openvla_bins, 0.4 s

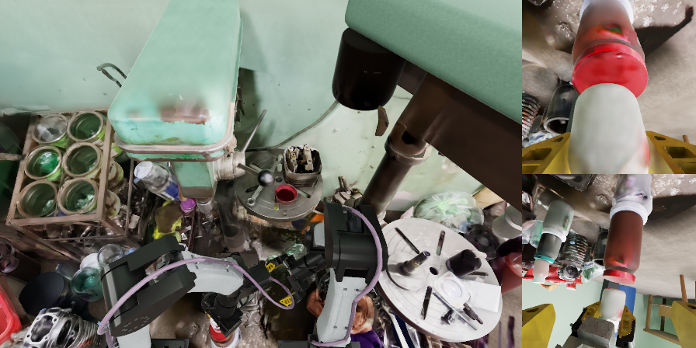R 46 341 802, -72 61 34, 50 79 -36, 83. L -118 415 734, -26 78 57, 71 55 -44, 46. Camera 1175, 2 -63 -77

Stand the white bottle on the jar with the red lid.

128 128 128 128 128 128 225 125 133 131 128 125 130 1
